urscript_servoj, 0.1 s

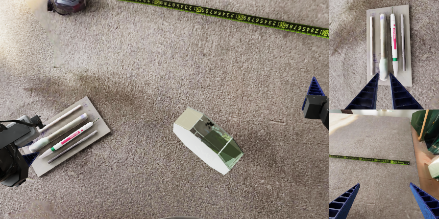R joints -10 -8 -6 -138 -14 86 -93, 440 -215 207, 81 13 -58, 17 -99 1, 103. L joints -38 98 -97 -126 -20 21 10, 224 329 21, 42 -25 -87, -66 -74 -11, 25. Camera 143 27 860, 26 7 -96, 24 -97 0
servoj([-0.1821, -0.1350, -0.1022, -2.4138, -0.2530, 1.5056, -1.6216]) # right
rq_move(0) # right
servoj([-0.6615, 1.7123, -1.6892, -2.1995, -0.3573, 0.3588, 0.1794]) # left
rq_move(195) # left

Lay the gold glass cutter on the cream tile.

servoj([-0.6638, 1.7150, -1.6876, -2.2025, -0.3541, 0.3616, 0.1799]) # left
rq_move(196) # left
